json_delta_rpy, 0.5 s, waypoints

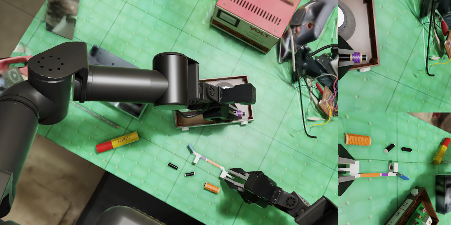R 272 -130 35, 0 71 -71, 100 0 0, 18. L 434 -44 53, 21 -54 -81, -89 -45 7, 11. Camera 202 35 1059, 14 8 -99, 48 -88 0

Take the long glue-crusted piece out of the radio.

{"right": {"position": {"x": 22.5, "y": 27.5, "z": 39.2}, "rotation": {"roll": 8.9, "pitch": 0.0, "yaw": 0.1}, "grip": 0.27}, "left": {"position": {"x": -74.4, "y": 19.9, "z": 14.6}, "rotation": {"roll": 0.2, "pitch": -2.8, "yaw": -18.4}, "grip": 0.00}}
